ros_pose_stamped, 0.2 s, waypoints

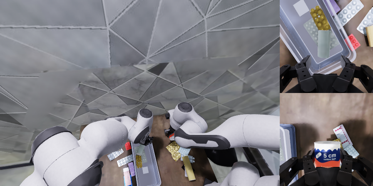R 343 -175 151, 0 0 -100, 19 -98 0, 51. L 322 30 102, -7 4 -100, 38 93 1, 66. Camera -42 72 1067, 63 -4 -77, -4 -100 1
right_pose: {position: {x: 0.3435, y: -0.1745, z: 0.1506}, orientation: {x: 0.995, y: 0.096, z: 0.000, w: 0.002}}
right_gripper: {position: 0.0508}
left_pose: {position: {x: 0.3222, y: 0.0296, z: 0.1023}, orientation: {x: -0.191, y: -0.981, z: -0.014, w: 0.040}}
left_gripper: {position: 0.0659}

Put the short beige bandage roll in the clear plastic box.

right_pose: {position: {x: 0.3434, y: -0.1744, z: 0.1506}, orientation: {x: 0.995, y: 0.097, z: 0.000, w: 0.002}}
right_gripper: {position: 0.0109}
left_pose: {position: {x: 0.3134, y: 0.0904, z: 0.1339}, orientation: {x: -0.121, y: -0.992, z: -0.006, w: 0.032}}
left_gripper: {position: 0.0667}
